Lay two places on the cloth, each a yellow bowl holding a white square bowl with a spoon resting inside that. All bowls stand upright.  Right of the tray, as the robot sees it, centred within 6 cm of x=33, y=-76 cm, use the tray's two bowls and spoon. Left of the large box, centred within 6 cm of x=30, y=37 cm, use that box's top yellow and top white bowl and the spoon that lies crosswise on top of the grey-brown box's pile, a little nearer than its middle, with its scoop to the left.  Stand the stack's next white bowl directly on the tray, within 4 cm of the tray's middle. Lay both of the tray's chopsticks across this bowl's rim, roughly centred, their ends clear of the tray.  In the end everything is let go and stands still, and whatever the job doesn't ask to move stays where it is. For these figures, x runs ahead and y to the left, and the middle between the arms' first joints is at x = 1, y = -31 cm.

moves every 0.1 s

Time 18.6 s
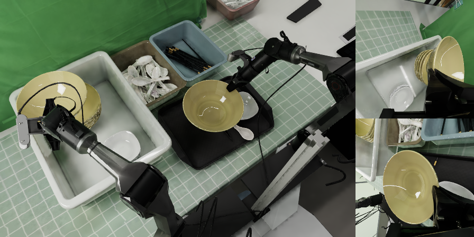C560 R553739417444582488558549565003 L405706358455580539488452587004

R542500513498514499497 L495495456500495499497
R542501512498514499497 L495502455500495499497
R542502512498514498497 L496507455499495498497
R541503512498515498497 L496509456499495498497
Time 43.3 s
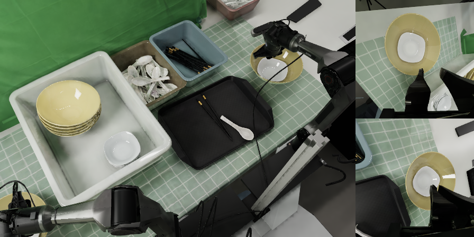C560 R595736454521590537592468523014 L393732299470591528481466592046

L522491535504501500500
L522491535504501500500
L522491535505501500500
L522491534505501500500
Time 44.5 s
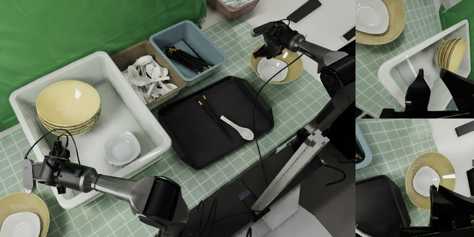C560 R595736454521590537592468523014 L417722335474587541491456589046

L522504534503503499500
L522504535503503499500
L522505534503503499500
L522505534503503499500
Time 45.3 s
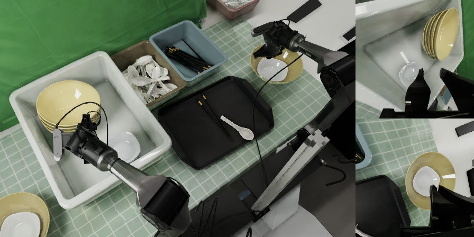C560 R595736454521590537592468523014 L433722359481585549499450587046

L521504535502502498500
L519504536503502499500
R498501497500500500540 L518504537503502499500
R497502493500500500540 L519505538502502498500
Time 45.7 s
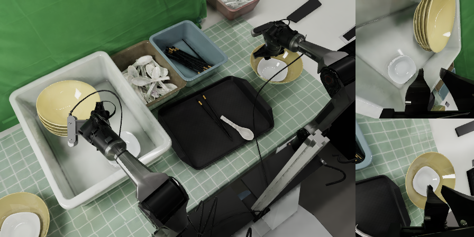C560 R595736454521590537592469523039 L442722370484584552501448585046

R492505485499499500530 L519505538502501498500
R488508476498499500510 L519505538502501498500
R484512468497498500500 L519505538
R483513464497498500500 L519505539502501498500
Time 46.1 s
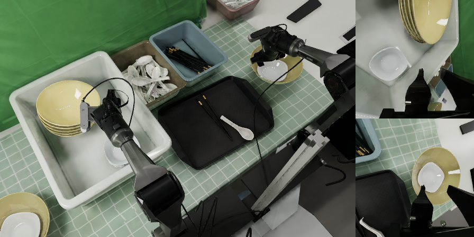C560 R590737447519591537592470526059 L450722382488583554502446584046

R483514462497497499500 L519505539
R483514461497497499500 L519505538502500498500
R483514461497496499500 L520506539502499498500
R483514461497495499500 L520506539502499498500
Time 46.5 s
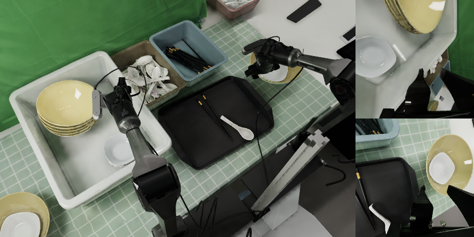C560 R584741435517592535591471531059 L458722394491583555501444583046

R483514461497494499500 L520506539502499498500
R483514461497494498500 L520505539502499498500
R484514461497493498500 L520506539502499498500
R484514460497493498500 L520507538501498498500
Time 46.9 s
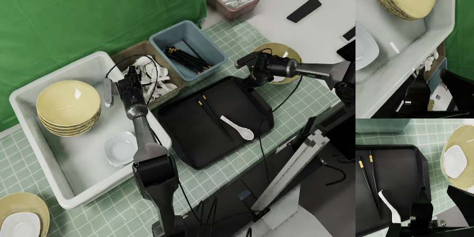C560 R577744423515593534587472540059 L465722407492582557499442582046

R484515460497492498500 L520511537501498498500
R484515460497492498500 L520516535501498497500
R485515460497491498500 L520522533500498497500
R485515460497491498500 L519525534500498498500
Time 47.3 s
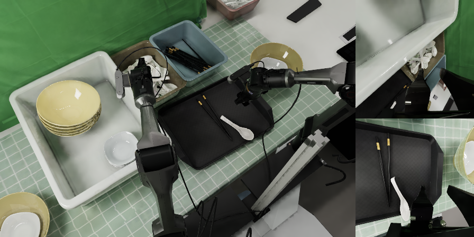C560 R572747412512593534583472549059 L472725416494581558496442581046

R485515460497491498500 L518527534501497498500
R485516460497490497500 L518528534501497498500
R492514473498494497500 L511521524
R493513476498494497500 L510519522
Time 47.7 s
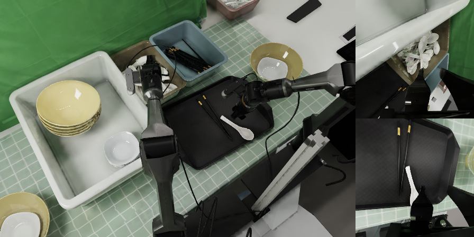C560 R566750400508594533576473559059 L479733426494582558491442581046

R492513477498494497500 L509517521502499500500
R491513476498494497500 L510517522502499500500
R494511483499496498500 L507515516
R494509485499497499500 L505513513501499499500
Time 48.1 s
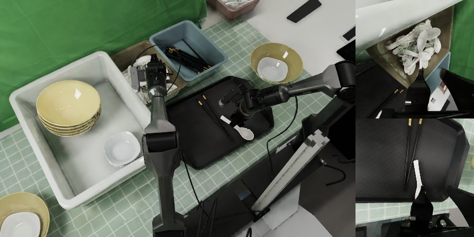C560 R564752394508594532572472564059 L482736432494581558490441580046

R493508486499497499500 L504512513
R493508487499497499500 L505512513
R493507488499497499500 L505512512
R493507489 L504512510500499500500
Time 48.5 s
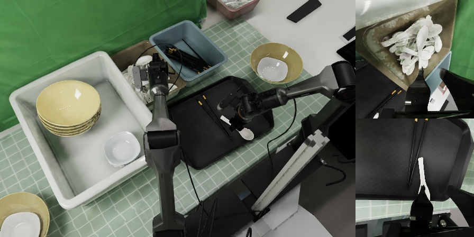C560 R563753391509594532569471566059 L483738434494581559489441580046

R494506491 L502510509
R495506491499498500500 L502510508
R495506490 L503511508
R494506491 L503511507
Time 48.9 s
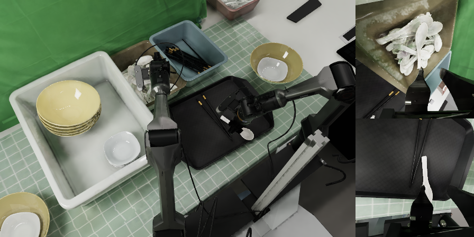C560 R562754388508595531568471568059 L484739437494580559488440579046

R495506493 L502510505
R497505495 L500509503
R497504496 L499508501
R498504497 L499508501
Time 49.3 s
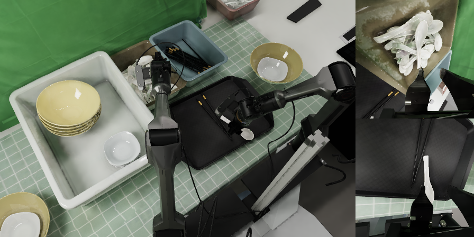C560 R562754388508595531568472568059 L485740437494580559488440579046

R498504497 L499508501
R498504497 L499507501
R498503498 L499505501
R499502499 L500502501
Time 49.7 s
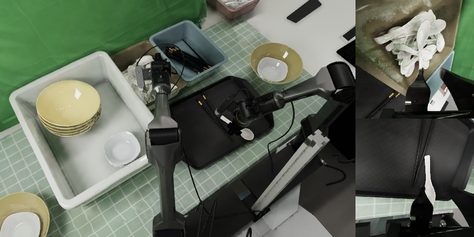C560 R561755387508595531568472568059 L485742437494581558488441580046

hold
hold
hold
L500502502500500500481
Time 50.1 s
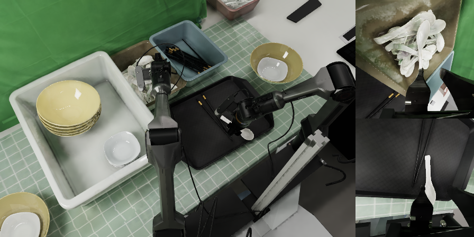C560 R561755387508595531568472568059 L485742438494581558488441580041

L499504503499500500481
R499502501500499499465 L499510507498500499490
R498504502500499499465 L498514509497500499500
R496509505499500498479 L498520510495499499500
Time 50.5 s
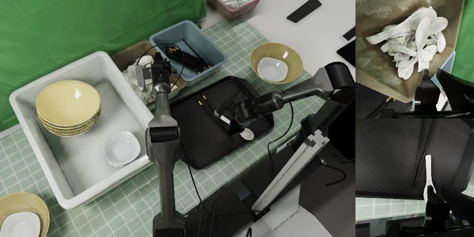C560 R561756387509595531567471568026 L484745441494581558488442580027

R494513508498500498500 L497523510493499499500
R492517512498501497500 L497523510493500499500
R491519514497501497500 L497522508493500498500
R492518513498501497500 L497520505494500498500
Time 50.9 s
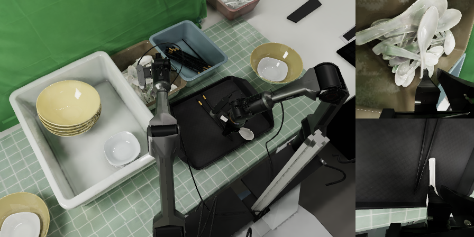C560 R558762390513595528568471568024 L484753445494584553488446584027

R494517511498500498500 L498517503496500499500
R497514509 L497515500497500499500
R499512508 L497512499
R501511506 L497511500
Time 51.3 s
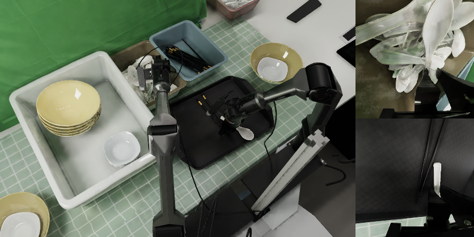C560 R557766392513595527568472568024 L484757446494586551487449585027

R503510506 L497511500
R505508505 L497510500
R505508505 L498510499
R505507504 L498508498
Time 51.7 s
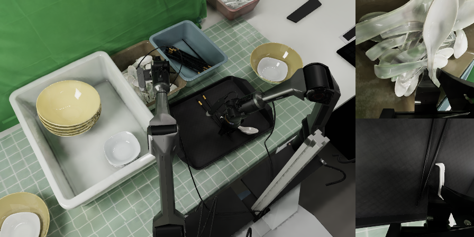C560 R556768393513596526568472568024 L483759447494586552487448585027

R505504504 L499506497
R504502504501499498476 L499504497499500499474
R505502504501500498476 L498503498499500499474
R504503502500499499490 L498501498499500499488
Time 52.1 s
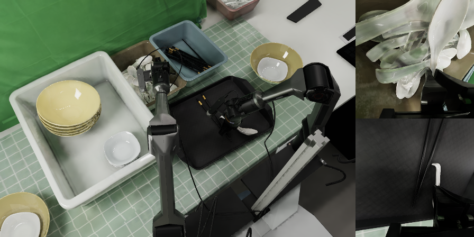C560 R557768394514595527567470568003 L483760446495586551487449585013

R502504500 L499500498499500499488
R501504500 L499500498499500500488
R501504500
R502504500
R502504500
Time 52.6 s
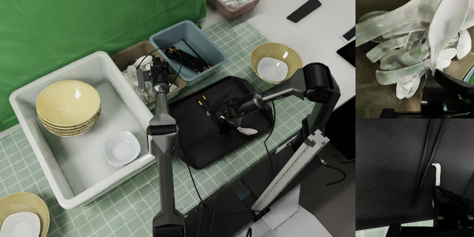C560 R557768394514595527567470568003 L483760446495586551487449585013

R501500500 L499499499
R501496500 L499498499
R502486500 L500494500
R502478500 L500492501
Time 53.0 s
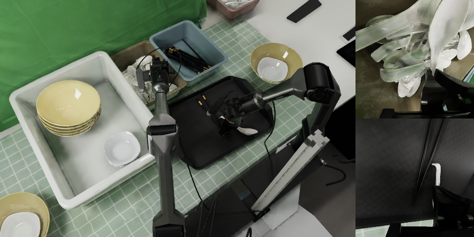C560 R557767393514595527567471569003 L483760445495587549487451586013

R501477500 L501492502
R502475502 L501494502
R503477502 L501495503
R503478502 L501496503
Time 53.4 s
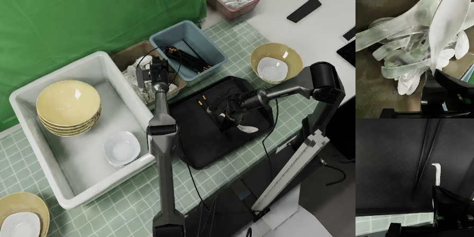C560 R557762393513596526567472569003 L483759445495587549487451586013

R503480502 L501495503
R503482502 L501497503
R503484502 L501497503
R503484502 L501498503
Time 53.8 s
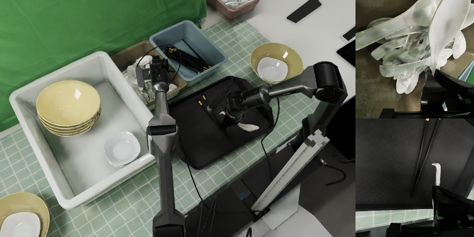C560 R556759393513596526567472569003 L483758446495587550487450586013

R503484502
R503484502
R503487502
R503490502
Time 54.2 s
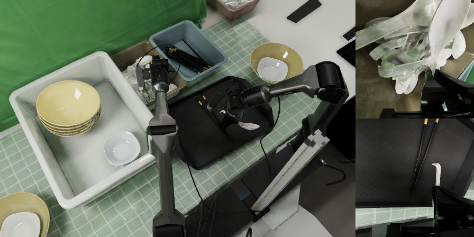C560 R556757393513596526567472569003 L483758446495586550487450585013

R503491501
R503491501
R503491501
R503492502
R503494501
